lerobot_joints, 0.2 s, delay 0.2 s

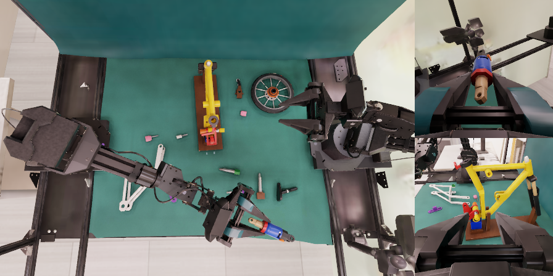R joints -25 -54 70 -76 -21 72, 40 -186 261, 6 98 -19, 100 -6 1, 38. L joints -22 26 7 4 -33 8, -249 -126 225, -41 -91 -2, -89 41 -20, 27. Camera -150 25 793, 22 -2 -97, 0 -100 2
{"right_j1.pos": -24.9, "right_j2.pos": -53.7, "right_j3.pos": 70.1, "right_j4.pos": -76.5, "right_j5.pos": -20.8, "right_j6.pos": 71.7, "right_grip.pos": 61, "left_j1.pos": -22.4, "left_j2.pos": 26.5, "left_j3.pos": 7.4, "left_j4.pos": 4.3, "left_j5.pos": -32.8, "left_j6.pos": 7.9, "left_grip.pos": 45}

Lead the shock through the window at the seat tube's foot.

{"right_j1.pos": -24.9, "right_j2.pos": -53.7, "right_j3.pos": 70.2, "right_j4.pos": -76.4, "right_j5.pos": -20.9, "right_j6.pos": 71.7, "right_grip.pos": 62, "left_j1.pos": -20.4, "left_j2.pos": 30.4, "left_j3.pos": 8.1, "left_j4.pos": 4.4, "left_j5.pos": -37.6, "left_j6.pos": 7.4, "left_grip.pos": 0}
